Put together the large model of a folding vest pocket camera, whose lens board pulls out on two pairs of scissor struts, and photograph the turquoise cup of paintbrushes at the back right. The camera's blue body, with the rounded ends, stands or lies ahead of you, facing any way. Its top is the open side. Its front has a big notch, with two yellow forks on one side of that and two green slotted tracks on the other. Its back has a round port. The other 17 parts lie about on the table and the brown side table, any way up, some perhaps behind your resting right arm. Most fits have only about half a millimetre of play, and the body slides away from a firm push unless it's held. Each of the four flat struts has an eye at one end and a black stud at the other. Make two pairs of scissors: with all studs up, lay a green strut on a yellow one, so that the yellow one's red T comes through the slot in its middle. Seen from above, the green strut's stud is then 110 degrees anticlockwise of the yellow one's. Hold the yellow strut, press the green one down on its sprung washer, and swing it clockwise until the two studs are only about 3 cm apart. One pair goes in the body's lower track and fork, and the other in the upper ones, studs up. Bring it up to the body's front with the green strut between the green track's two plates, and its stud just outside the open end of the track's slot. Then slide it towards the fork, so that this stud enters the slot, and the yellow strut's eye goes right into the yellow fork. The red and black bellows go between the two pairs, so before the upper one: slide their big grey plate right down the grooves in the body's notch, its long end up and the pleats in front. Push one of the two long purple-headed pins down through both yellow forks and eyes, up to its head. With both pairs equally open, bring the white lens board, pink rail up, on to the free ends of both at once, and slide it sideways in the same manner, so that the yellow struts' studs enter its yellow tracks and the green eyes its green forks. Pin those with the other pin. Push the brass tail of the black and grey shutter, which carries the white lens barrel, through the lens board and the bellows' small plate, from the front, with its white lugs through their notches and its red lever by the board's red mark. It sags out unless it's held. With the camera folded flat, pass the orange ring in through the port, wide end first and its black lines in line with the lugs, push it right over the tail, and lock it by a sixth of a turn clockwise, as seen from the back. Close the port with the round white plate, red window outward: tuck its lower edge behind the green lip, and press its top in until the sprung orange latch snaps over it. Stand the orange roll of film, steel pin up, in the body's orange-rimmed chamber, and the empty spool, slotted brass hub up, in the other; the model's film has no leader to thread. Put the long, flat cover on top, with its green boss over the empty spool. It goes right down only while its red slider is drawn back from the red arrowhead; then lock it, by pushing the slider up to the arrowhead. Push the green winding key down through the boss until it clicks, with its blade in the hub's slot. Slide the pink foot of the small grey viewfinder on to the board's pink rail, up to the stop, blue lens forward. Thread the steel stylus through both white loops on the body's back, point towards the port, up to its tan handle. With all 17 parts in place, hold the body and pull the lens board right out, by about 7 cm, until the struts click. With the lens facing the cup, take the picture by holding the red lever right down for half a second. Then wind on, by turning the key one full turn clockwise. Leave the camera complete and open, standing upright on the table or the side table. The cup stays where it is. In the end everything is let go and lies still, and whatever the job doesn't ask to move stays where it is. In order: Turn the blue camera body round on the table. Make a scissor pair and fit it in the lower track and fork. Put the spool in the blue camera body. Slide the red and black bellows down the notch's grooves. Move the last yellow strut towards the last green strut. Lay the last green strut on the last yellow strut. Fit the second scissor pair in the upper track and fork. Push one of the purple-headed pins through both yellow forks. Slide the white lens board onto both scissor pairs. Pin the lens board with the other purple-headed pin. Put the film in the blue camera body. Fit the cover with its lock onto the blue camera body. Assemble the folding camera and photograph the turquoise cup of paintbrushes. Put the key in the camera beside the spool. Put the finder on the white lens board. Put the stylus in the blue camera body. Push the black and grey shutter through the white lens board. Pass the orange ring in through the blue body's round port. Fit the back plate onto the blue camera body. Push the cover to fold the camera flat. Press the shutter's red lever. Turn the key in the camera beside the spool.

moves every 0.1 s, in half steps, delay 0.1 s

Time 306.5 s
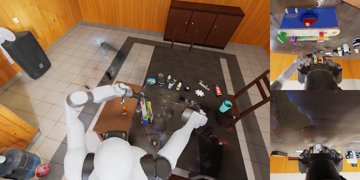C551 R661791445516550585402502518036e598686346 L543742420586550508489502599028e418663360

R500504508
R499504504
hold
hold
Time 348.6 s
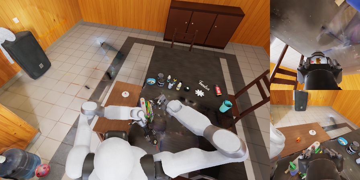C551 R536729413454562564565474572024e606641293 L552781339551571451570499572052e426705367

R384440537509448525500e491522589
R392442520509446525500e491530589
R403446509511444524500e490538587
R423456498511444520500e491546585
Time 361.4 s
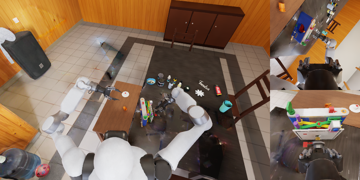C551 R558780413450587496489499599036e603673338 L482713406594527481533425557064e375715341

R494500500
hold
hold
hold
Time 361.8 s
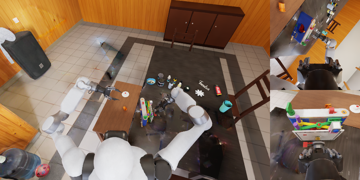C551 R557780413450587495489499599036e602673338 L482713406594527481533425557064e375715341

hold
R494500500e489490507
R491500498e489488507
R491500496
R493502496
R491502498
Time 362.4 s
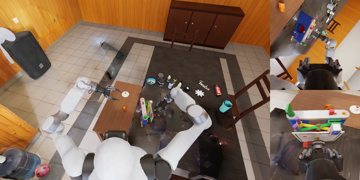C551 R556780413450587496489499599036e601671338 L482713406594527481533425557064e375715341

R491500498
R489500499
R489502499
R493502498
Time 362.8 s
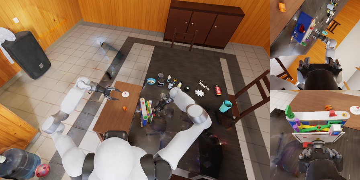C551 R554780413450587495489499599036e601671339 L482713406594527481533425557064e375715341

R493502498
R491502498
R491502498
R489502499
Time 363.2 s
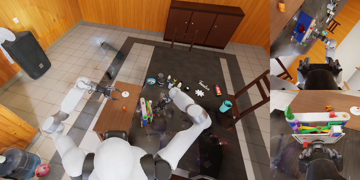C551 R553780413450587496489499599036e601671339 L482713406594527481533425557064e375715341

R487502497
R484502496
R484502496
R484502494e489492507
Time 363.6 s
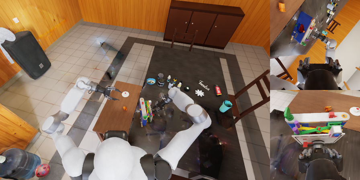C551 R551779413450587496490499599036e600670339 L482713406594527481533425557064e375715341

R491502496
R499502496
R501502496
R501502496
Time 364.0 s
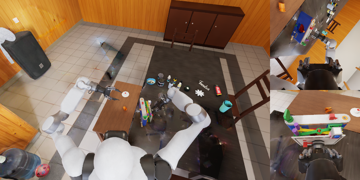C551 R549779413450587496489499599036e599669340 L482713406594527481533425557064e375715341

R501502496
R501502496
R501502498
R499502498
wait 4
R498502499498498501490
R494502502499496502490
R494500502
R496500501
hold
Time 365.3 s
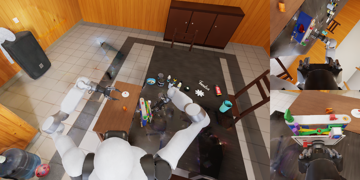C551 R549780412449586494488499599036e599670340 L482713406594527481533425557064e376715341

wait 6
L505512505499500502500e503498505
L523548515497500513500e515494519
L542596526496500526500e532486535
L554636531496502538500e548478547
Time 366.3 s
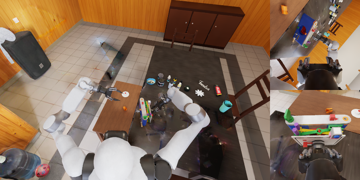C551 R549780412449586494488499599036e599670340 L485720408593533481538427557064e378713343

L549670537499502550500e560468556
L534682541503504557500e570458560
L505682542506504562500e575452557
L476668550513504565500e575450550
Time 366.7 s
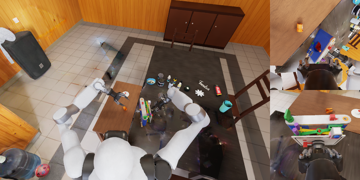C551 R549780412449586494488499599036e599670340 L494755415574563479563445555064e390707354

L453640556516504562500e571450541
L441602557519504555500e564452531
L442566553518504543500e549462522
L458534536511502526500e530476513
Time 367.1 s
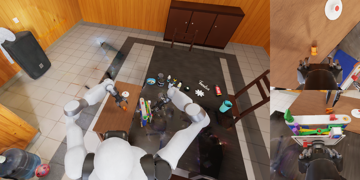C551 R549780412449586494488499599036e599670340 L485781425542590486582469547064e403699362

L480512518505500511500e512490505
L492500508
L497496505
L499496504
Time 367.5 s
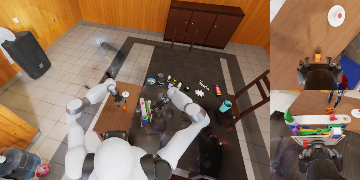C551 R549780412449586494488499599036e599670340 L482784428534593489585474546064e407696363

L499498502
L499498502
L499498502
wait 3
L502512499500500500470
L506520498500500500470
L507520496498500501479
L507520494498500501494e516474506
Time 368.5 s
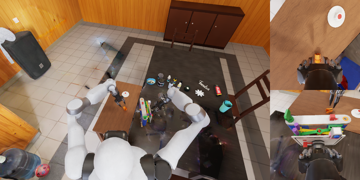C551 R549780412449586494488499599036e599670340 L482786429534593489585474546035e408696363

L505518497e518466506
L495518497
L501516498
L505516497
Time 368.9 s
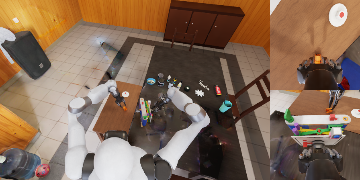C551 R549780412449586494488499599036e599670340 L483789428534593489585474546035e410693364

L507520494e514486505
L503516495e515480502
L498508499
L498500501
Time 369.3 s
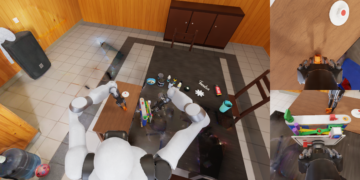C551 R549780412449586494488499599036e599670340 L484791428534593489585474546035e412691365

hold
hold
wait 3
L501502498500502500465
L501502498500500500465
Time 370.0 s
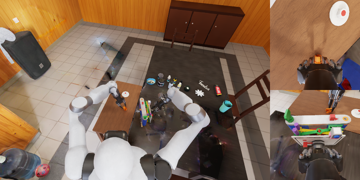C551 R549780412449586494488499599036e599670340 L484791428534593489585474546030e412691365

L500502500500500500474
L500502500500500500474
L500502500500500500474
hold
L500466500
L500430500
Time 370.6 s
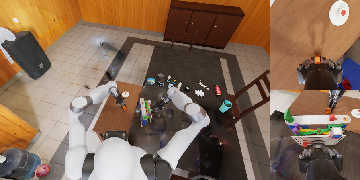C551 R549780412449586494488499599036e599670340 L484791427534593488585475546026e412690365

L502438506
L503474505
hold
hold
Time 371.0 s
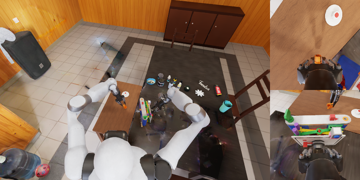C551 R549780412449586494488499599036e599670340 L484783428534593489585474546026e411686364

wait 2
L499498496499498498490e496498499
L498496492497494495490e484498496
L492494486493486489490e470496489
L487492481489478482490e456492483
L479490475484472477490e442492476
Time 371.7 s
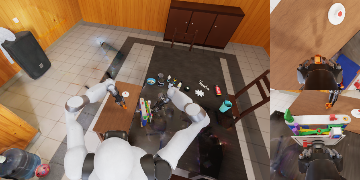C551 R549780412449586494488499599036e599670340 L484782426541590488580471553026e406686362

L476486471481466476490e432492468
L473482470480458472490e421492459
L469476467477452467490e414490448
L460474467472446464490e409492437
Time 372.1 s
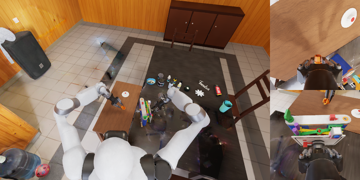C551 R549780412449586494488499599036e599670340 L480778421562578491554466577026e392685355

L453472471467442463490e409496429
L447472473466438464490e410500418
L440476475461432463490e411502408
L435480472459430461490e415506398
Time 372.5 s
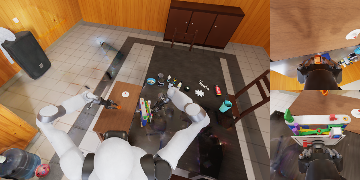C551 R549780412449586494488499599036e599670340 L470771417582557508505479598026e373684339

L428490469454428460490e422512392
L428496463450430461490e431516386
L430508452448432460490e440520383
L440514444448436460490e450524383
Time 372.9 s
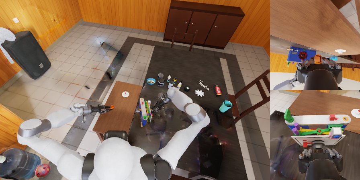C551 R549780412449586494488499599036e599670340 L452769411583539541449523583026e357688315

L451524432446442460490e461528384
L468522428446448460490e471530390
L483522422448454460490e481530395
L499518419450462461490e489532402
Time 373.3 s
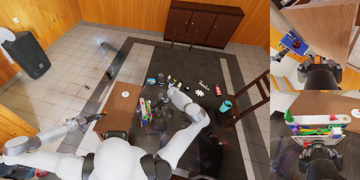C551 R549780412449586494488499599036e599670340 L444774400574536557435561546026e351693295

L513514422455468462490e495532410
L521506430462474465490e499528424
L527502437467482469490e504526435
L528498449474486474490e505524447
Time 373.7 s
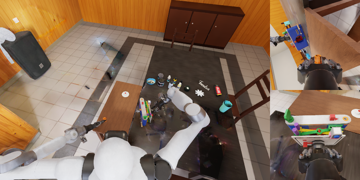C551 R549780412449586494488499599036e599670340 L445777385570536561448585509026e349698278

L524494465483490482490e505516464
L517496479489496490490e503508479
L508496492495500495490e500504492
hold
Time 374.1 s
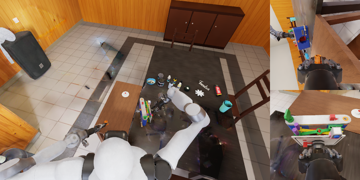C551 R549780412449586494488499599036e599670340 L449777378571535561459591495026e350702271

hold
hold
hold
L497500503499496498490e501502496
L490502503494492493490e501506489
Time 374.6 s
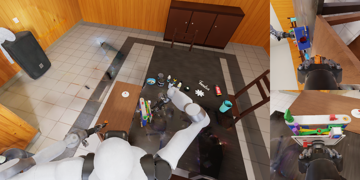C551 R549780412449586494488499599036e599670340 L449777378571535561459591495026e350702270

L484504502488486487490e505510478
L476504504482478480490e506518467
L471508501479472475490e510524458
L471508499475468467490e512528451
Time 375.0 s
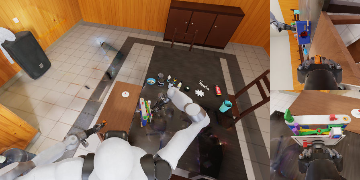C551 R549780412449586494488499599036e599670340 L445777379567534567471594481026e351705265

L472512497471466460490e517534448
L476512496469464454490e521540445
L482514494468464449490e526546443
L489512490469464444490e531550444
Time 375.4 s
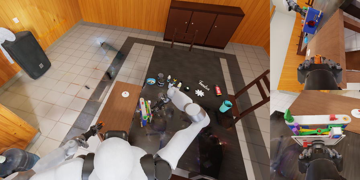C551 R549780412449586494488499599036e599670340 L439780379558530576508590458026e355712254

L494512491468464442490e535552445
L504512491469468438490e538554449
L513506493473470437490e542556454
L517506493475472438490e543554458
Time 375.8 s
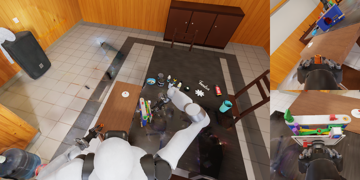C551 R549780412449586494488499599036e599670340 L437782378549525583555565448026e362722243

L523500494477476438490e544552464
L526496497480480441490e542548470
L527494499484482448490e539544475
L527492501488486454490e536538480
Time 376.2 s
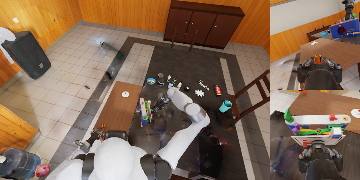C551 R549780412449586494488499599036e599670340 L441783377544519588584526453026e370732236

L525492502490488461490e529532486
L517492502493492473490e522522490
L513494501496496485490e513514494
L506498500498498494490e506506498
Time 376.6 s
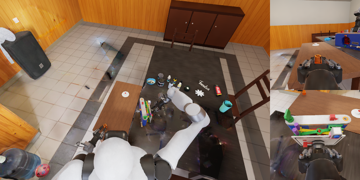C551 R549780412449586494488499599036e599670340 L444781377541514590591502459026e376738233

L504498499
hold
hold
hold
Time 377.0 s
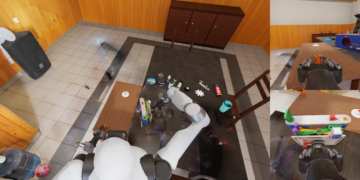C551 R549780412449586494488499599036e599670340 L445781378540514591591501459026e376738233

hold
L502510499
L502516499501502498490
L500518500
L498512501e529520484
L501510502e538524478
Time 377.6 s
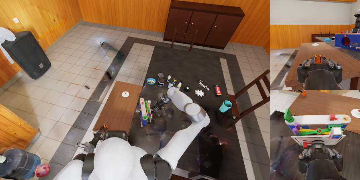C551 R549780412449586494488499599036e599670340 L445783377541513590591500458026e377740233

L493512504
L493516504
L497512503
L501506502e522514490
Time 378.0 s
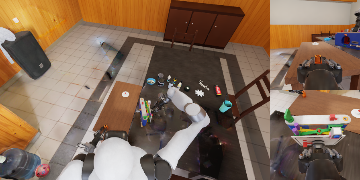C551 R549780412449586494488499599036e599670340 L445786377541513590591500459026e382743230

Le520512489
L496504501
L496504501
L496504501
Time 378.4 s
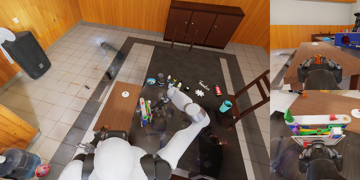C551 R549780412449586494488499599036e599670340 L445786377541513590591500458026e384744229

L496504501
L496504501
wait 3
L500502500500500500514
L500500500500500500514
L500500500500500500512
L504492499e513504493
L504450499e506490484
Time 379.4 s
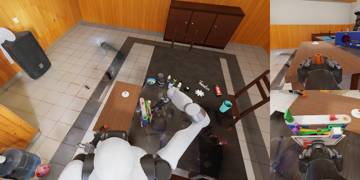C551 R549780412449586494488499599036e599670340 L445787378541513590591500459038e384744229

L502408501
L505422503
L506466500
L504494499
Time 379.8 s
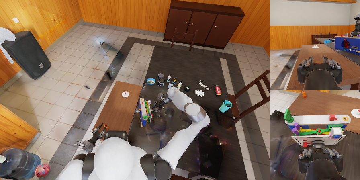C551 R549780412449586494488499599036e599670340 L445776378541513590591500459038e384741227

L504494499
L504494499
L504494499
L502496499
hold
L502496499501502502500e496498501
L506494498504508507500e484492508
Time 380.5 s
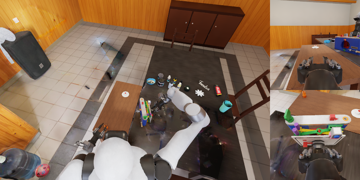C551 R549780412449586494488499599036e599670340 L445776378541513590591500458038e383741228

L510492497507518517500e466482519
L513490494511526526500e450470532
L516488492513534534500e438460541
L523494484515542540500e429450554
